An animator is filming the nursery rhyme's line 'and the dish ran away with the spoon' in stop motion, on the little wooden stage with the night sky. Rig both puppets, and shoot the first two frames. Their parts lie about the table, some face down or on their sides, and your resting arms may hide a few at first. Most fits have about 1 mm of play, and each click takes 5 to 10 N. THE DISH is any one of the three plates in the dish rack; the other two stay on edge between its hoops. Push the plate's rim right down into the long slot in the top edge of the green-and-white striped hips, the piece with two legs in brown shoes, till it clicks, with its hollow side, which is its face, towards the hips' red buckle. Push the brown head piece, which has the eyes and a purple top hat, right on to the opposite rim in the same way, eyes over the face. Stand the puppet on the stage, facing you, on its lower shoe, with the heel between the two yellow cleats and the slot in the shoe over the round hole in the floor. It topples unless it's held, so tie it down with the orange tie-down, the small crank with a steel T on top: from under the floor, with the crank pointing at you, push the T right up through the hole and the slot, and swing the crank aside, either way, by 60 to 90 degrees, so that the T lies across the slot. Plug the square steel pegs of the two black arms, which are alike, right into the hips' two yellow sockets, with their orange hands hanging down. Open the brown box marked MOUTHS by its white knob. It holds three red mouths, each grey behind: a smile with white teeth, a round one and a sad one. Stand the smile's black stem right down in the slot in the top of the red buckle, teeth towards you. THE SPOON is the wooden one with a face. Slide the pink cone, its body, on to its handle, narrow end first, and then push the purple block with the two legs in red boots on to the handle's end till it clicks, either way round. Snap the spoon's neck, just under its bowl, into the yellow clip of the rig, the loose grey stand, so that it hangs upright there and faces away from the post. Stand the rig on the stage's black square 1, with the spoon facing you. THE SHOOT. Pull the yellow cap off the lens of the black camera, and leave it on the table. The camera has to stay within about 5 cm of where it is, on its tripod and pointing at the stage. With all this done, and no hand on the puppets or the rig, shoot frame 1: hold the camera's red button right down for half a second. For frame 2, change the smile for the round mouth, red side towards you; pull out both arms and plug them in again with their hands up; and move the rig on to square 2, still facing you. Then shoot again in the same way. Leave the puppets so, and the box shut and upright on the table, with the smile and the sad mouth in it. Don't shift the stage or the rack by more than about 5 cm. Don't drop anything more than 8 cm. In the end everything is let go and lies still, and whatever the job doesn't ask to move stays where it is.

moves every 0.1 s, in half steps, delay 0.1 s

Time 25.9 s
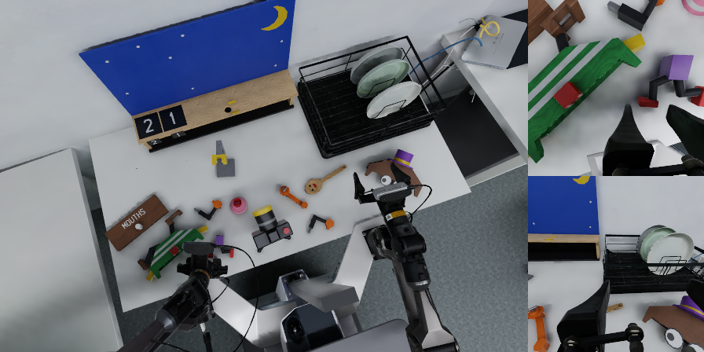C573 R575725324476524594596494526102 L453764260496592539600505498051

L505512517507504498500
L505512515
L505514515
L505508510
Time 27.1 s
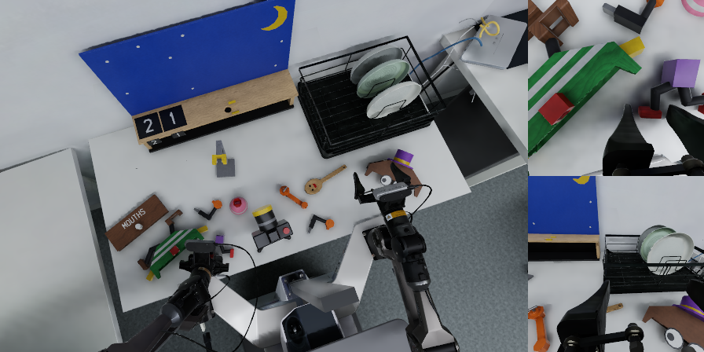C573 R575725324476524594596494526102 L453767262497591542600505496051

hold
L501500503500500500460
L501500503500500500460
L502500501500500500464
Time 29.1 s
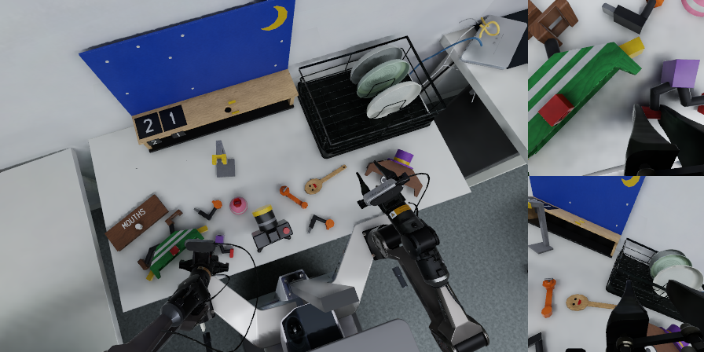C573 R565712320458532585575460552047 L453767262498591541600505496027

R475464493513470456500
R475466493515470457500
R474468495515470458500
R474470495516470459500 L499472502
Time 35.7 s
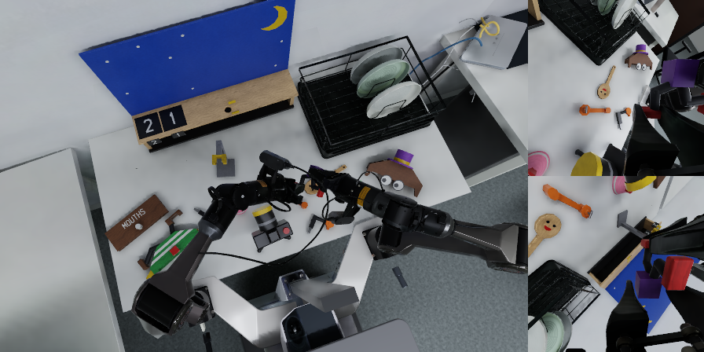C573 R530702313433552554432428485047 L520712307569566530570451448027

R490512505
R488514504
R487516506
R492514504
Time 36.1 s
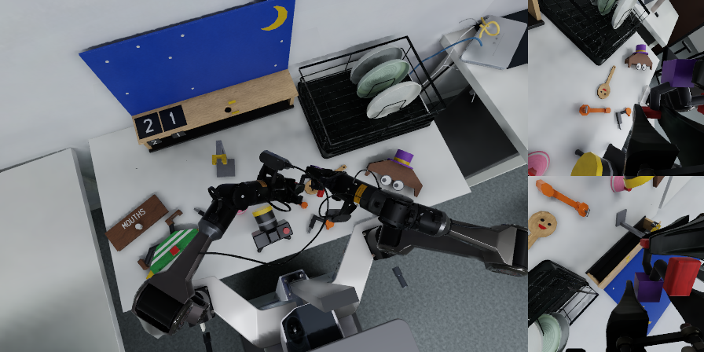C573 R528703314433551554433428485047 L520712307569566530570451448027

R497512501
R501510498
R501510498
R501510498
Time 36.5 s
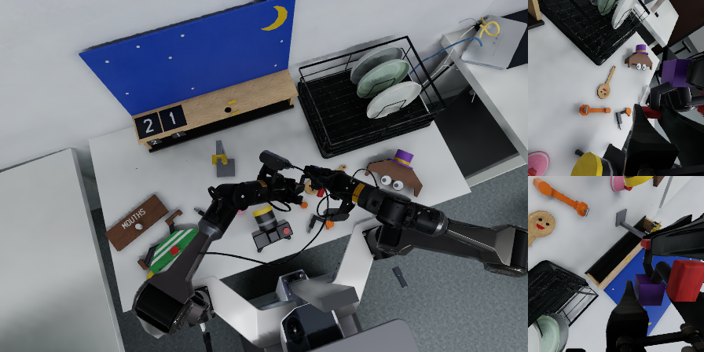C573 R527703315433551554433428484047 L520712307569566530570451448027

R501510498
R501508498
hold
hold
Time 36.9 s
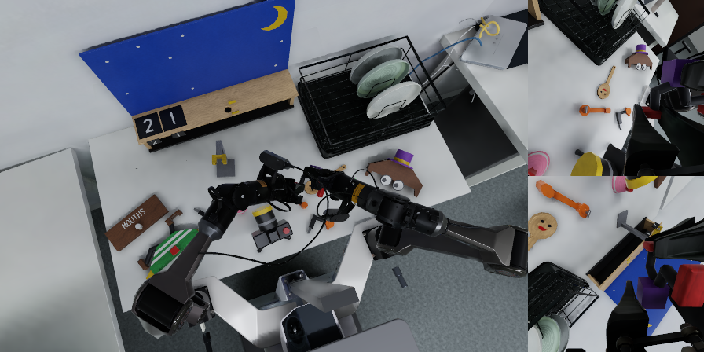C573 R527705315433552553432428485047 L520712307569566530570451448027

hold
hold
R500500500500500500460
R500500500500500500460
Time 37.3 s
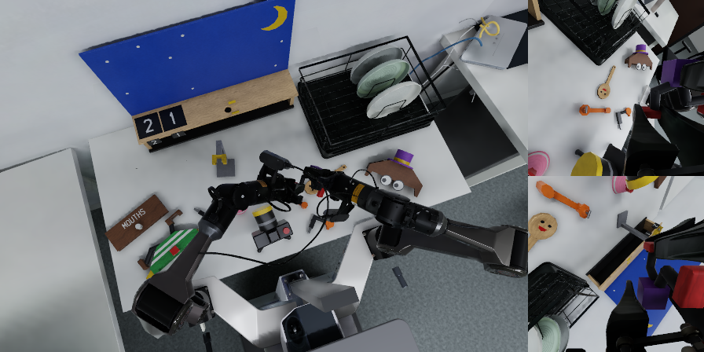C573 R527705315433552553432428485040 L520712307569566530570451448027

R500500500500500500467
R498498499500500500473
R498498499500500500473
R500498500499500502473
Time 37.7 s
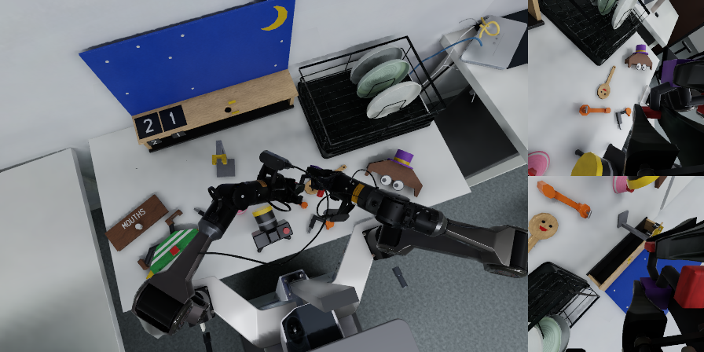C573 R527705315433552553432428485028 L520712307569566530570451448027

hold
hold
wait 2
L500500500500500500514
L500500500500500500514
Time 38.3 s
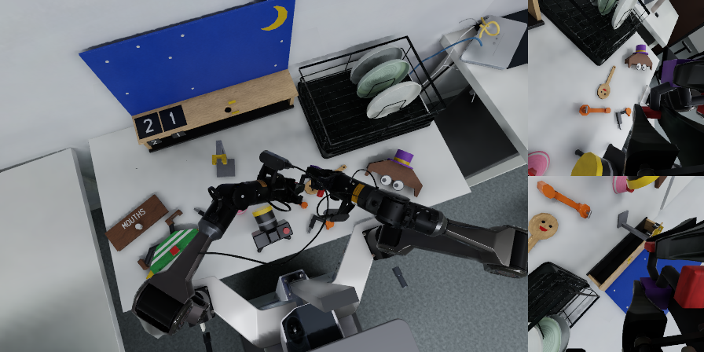C573 R527705315433552553432428485028 L520712307569566530570451448027

L482482492500500500512
L461466484
R492516512489508500490 L437460474503494503500
R482530521480516502490 L419462470504486508500
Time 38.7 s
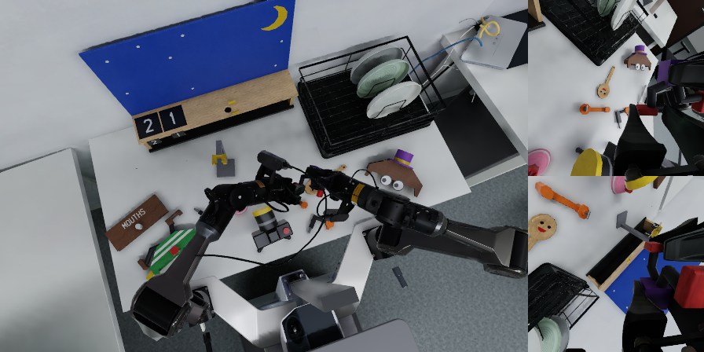C573 R527705315433552553433427485028 L518709306569566530570451448039

R479532522477518505490 L425478472503486510500
R475532523475520506490 L419498472504480514500
R474532527475522506490 L413508471505474517500
R474530525475520506490 L414512474507472517500
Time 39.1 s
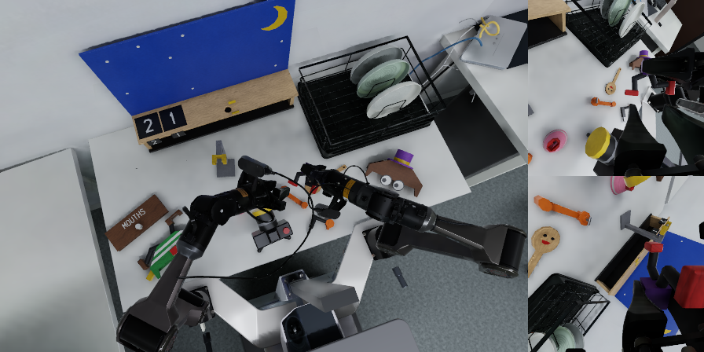C573 R524712319438558553433426504028 L505704301563567540577457453039

R472526526474522508490 L409508481509468516500
R469526527474522508490 L405506481514466515500
R472524526476522508490 L410506483512468515500
R471524528476522508490 L409506483512466515500
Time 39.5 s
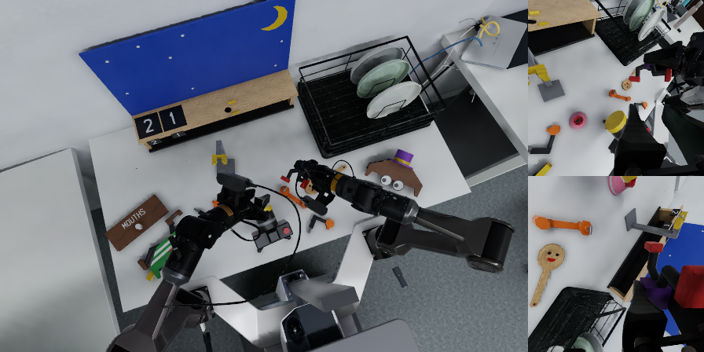C573 R520718323443565551436427522028 L492704297550569553586465464039

R469526527473522510490 L407506482514466515500
R470524525476520508490 L410506483512468515500
R470526525474522508490 L409504483514468515500
R469528527474524508490 L407504482514466515500
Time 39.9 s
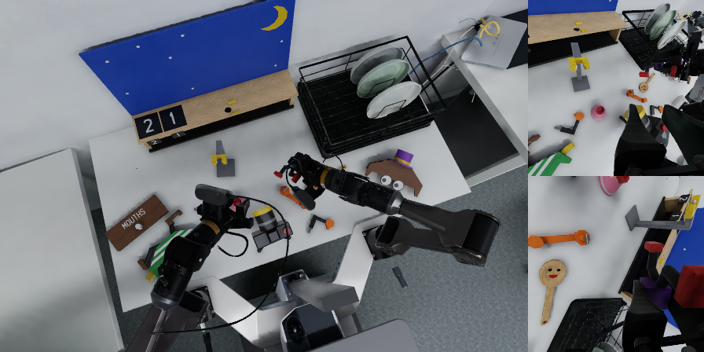C573 R516724326447570548441429540028 L479704293536568564593474476039

R471526528476522508490 L411504482512468515500
R471526528476522508490 L409504481513466517500
R471528528473522510490 L405506480513466517500
R472526526476522508490 L408508478509466516500
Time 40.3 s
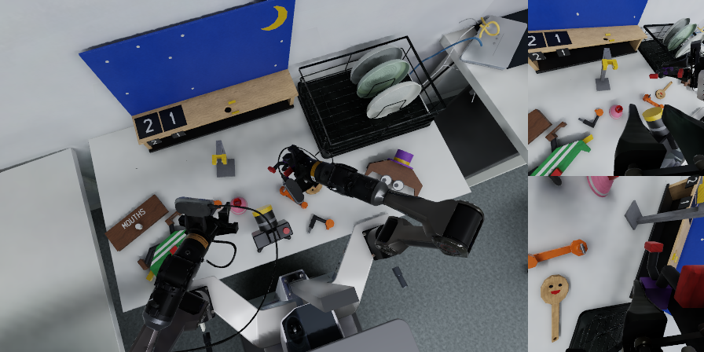C573 R512729331451575544449434556028 L466704291519564575598482491039

R470528525474522508490 L407508476509466516500
R469528527474522508490 L403508475511466517500
R471526528476520507490 L407508476509466516500
R472528526476520507490 L405508475509466516500
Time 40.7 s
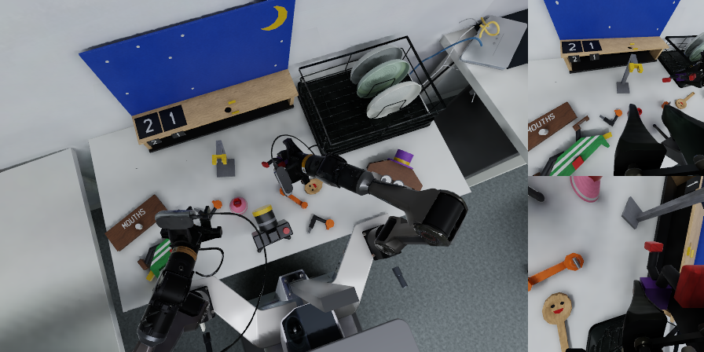C573 R509734334453579540459441569028 L455703287504559580599488504039

R472530526475522506490 L404506473510466519500
R472528524476520507490 L407506474509468518500
R472532526472524507490 L408508472509466518500
R469538529468526506490 L407508470509466518500
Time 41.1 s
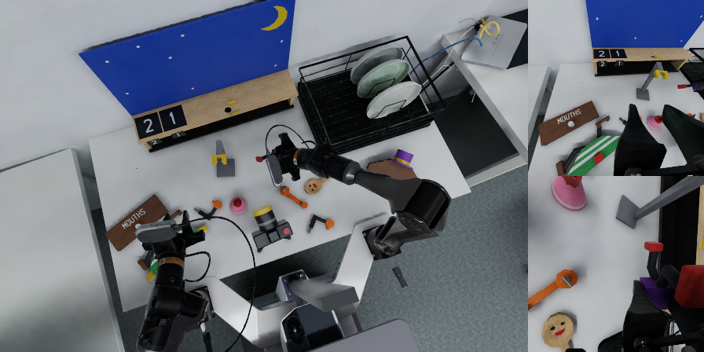C573 R504740338455582535470449581028 L441703283486554583598494520039

R478530522473520503490 L431506478508476513500
R475534523471522505490 L440498483508480513500
R472538526468524506490 L450496487511484512500
R464544530464528506490 L465498490507490509500
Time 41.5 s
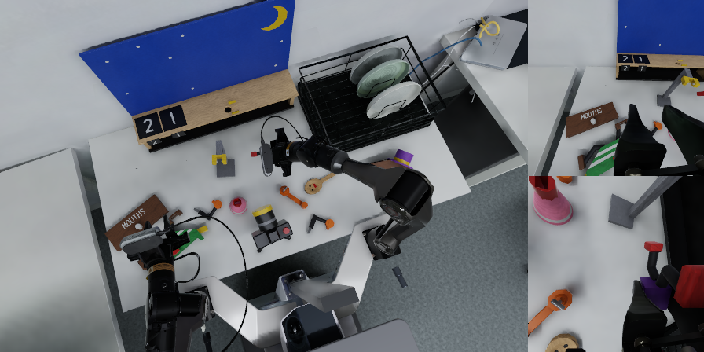C573 R500747343456586527484463592028 L429703280468548582593500536039

R463548532461530508490 L481502493504496506500
R474532519473520505490 L492502497
R477528517473518505490 L496504499
R478526515475518504490 L496504499
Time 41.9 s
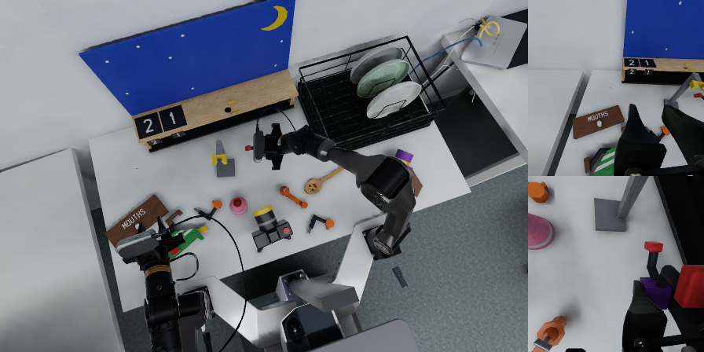C573 R495754348457588519499479598028 L427703279466546582593502538039

R477526517475518504490 L497504497
R484518509482512502490 L497504497
R485514505484510503490
R485512505484508503490
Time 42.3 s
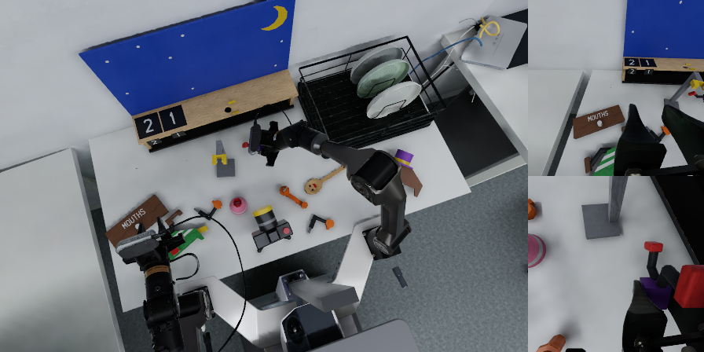C573 R492758350456589514508488599028 L427704279465546582593502538039

R487512506484508503490
R488512504487508502490
R488510504487508502490
R488510504487506502490
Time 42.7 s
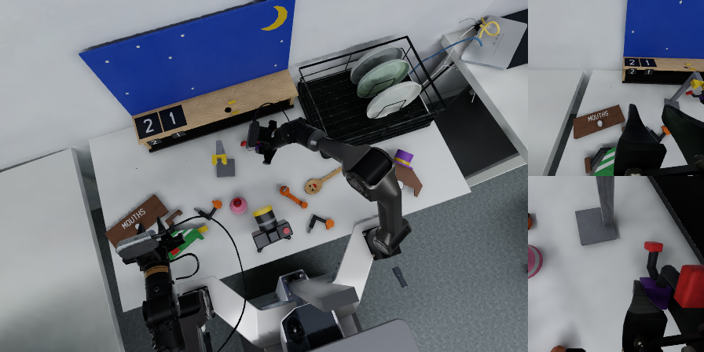C573 R491760352456589511513494599028 L427704279465546582593502538039

R490510505487506502490
R493506502491504501490
R494500498494502500490
R495498496
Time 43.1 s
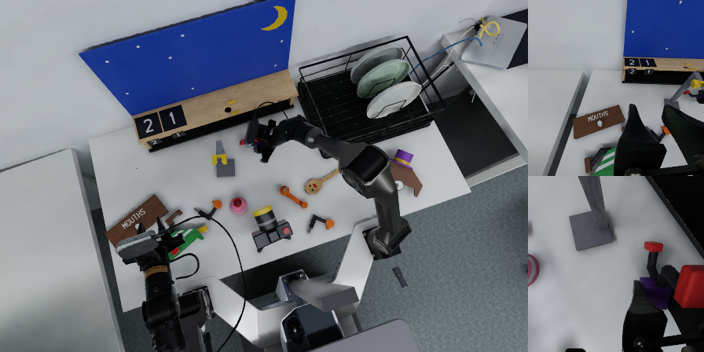C573 R489762353456589508517499599028 L427704279466546582593502538039

R496496494
R498498495
R498498495
R498498495
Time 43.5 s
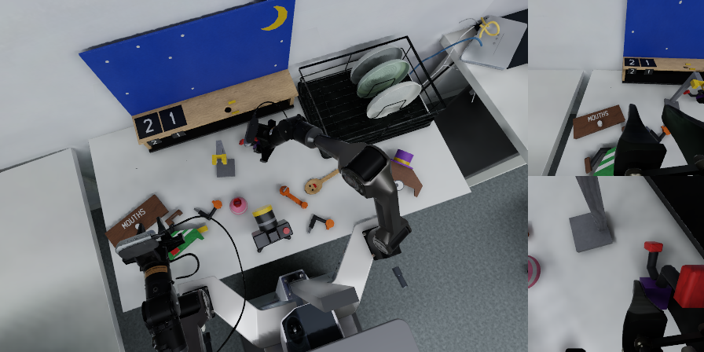C573 R489762353456589508517500599028 L427704279466546582593502538039

hold
hold
hold
hold
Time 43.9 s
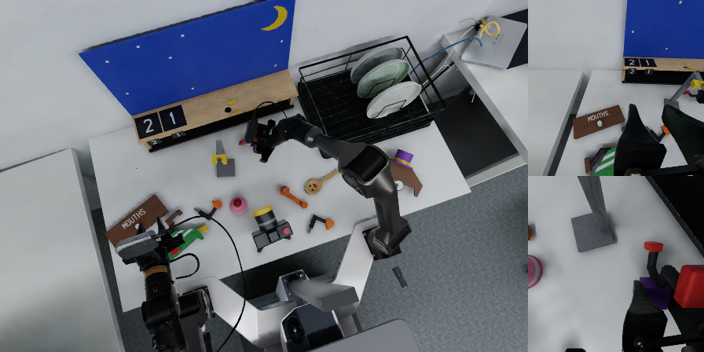C573 R489761353456589507517501599028 L427704279466546582593502538039

R497508501501500503490
R497516503
R497520503
R497522503503500503490
R499518504
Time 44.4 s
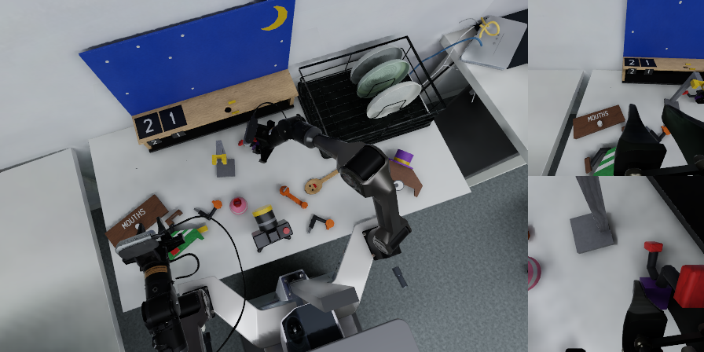C573 R488763353454589507517501599028 L427704279466546582593502538039

R501518503
R502520501
R504520499
R504516499
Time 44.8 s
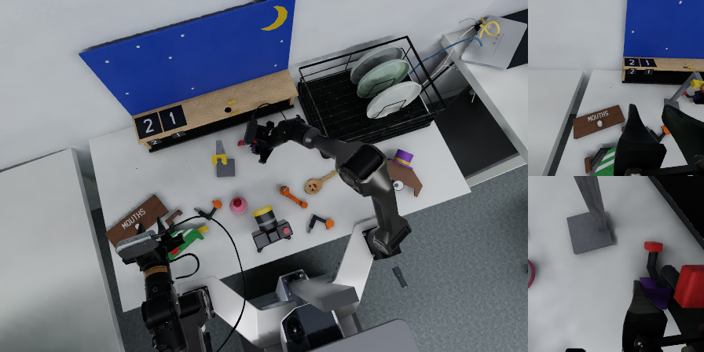C573 R488765353454588507517501599028 L427704279466546582593502538039

R504510499
R504506501
R504506499
R504506499
R504506499
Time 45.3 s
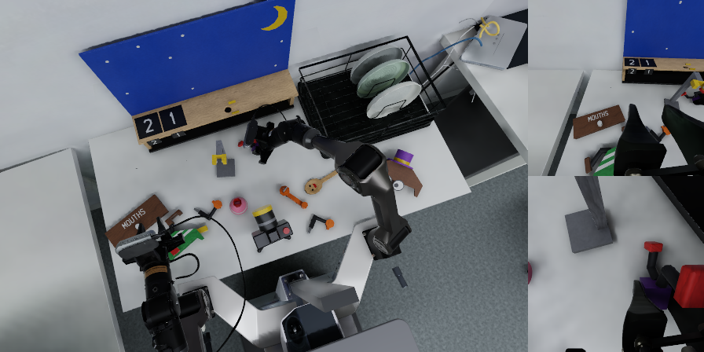C573 R488766353454588508517501599028 L427704279466546582593502538039

hold
hold
hold
R500500500500500500525 L516516510490514503511
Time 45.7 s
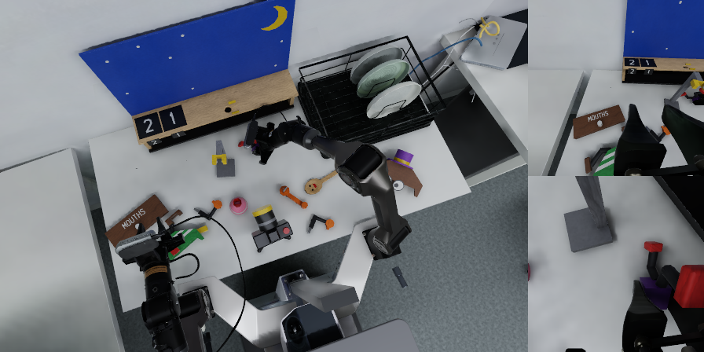C573 R488766353453588508517500599028 L427704279466546582593502538039

R499500497500500500525 L534532518483528507511
R512478496500500500521 L546546525476540508506
R523452495 L554554527474546508500
R532426499501502503500 L556554528472548507500
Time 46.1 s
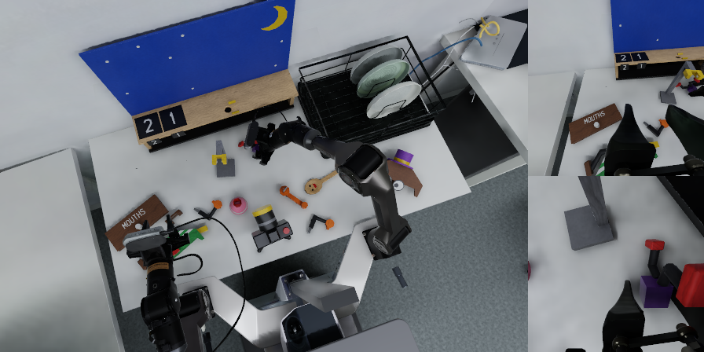C573 R489765352454588508517500599051 L432708282477551583597509521049

R537412502501504503500 L557556526473546505500
R528436504 L541542516478532503500
R530438504502508501500 L538540513480528502500
R532432505501510503500 L538540511480530503500
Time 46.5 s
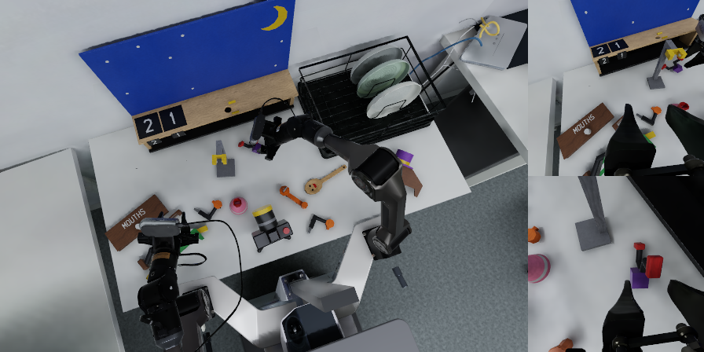C573 R493754353452587510519499598051 L438714286490558581599514502049

R534426506503512503500 L540540512478530503500
R538420507503514503500 L542540513478532503500
R545420505505516504500 L542538513478530503500
R549418505505516504500 L542534515480532503500
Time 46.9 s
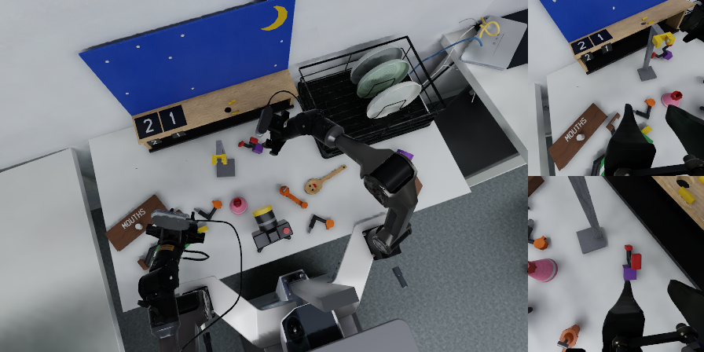C573 R499741355451585516527497596051 L444720288501567574597517483049

R535442502503512503500 L531522509487524502500
R538444501503512503500 L529524508487524502500
R546440497503516503500 L535526510484526503500
R554428498503518503500 L540532514480530503500
